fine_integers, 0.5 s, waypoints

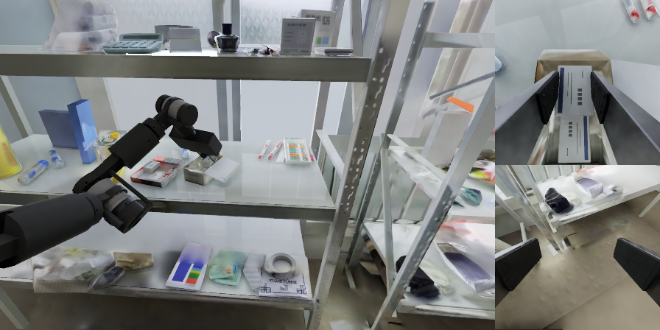R 628 -388 -221, 76 0 -65, -1 -100 -2, 86. L 758 550 60, 61 6 -79, 8 -100 -1, 33. Base. Head 30 29. Camera 130 33 464, 77 43 -48, 49 -87 1
62817,-38828,-22081,-28457,307,-12997,8600,75779,55040,6013,-29377,-1108,-10048,3257,0,0,0,5230,5052

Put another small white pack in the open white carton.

62815,-38839,-22081,-28437,310,-13003,8600,75819,55118,5688,-29442,-1142,-9957,4758,-1,0,3,5201,5036
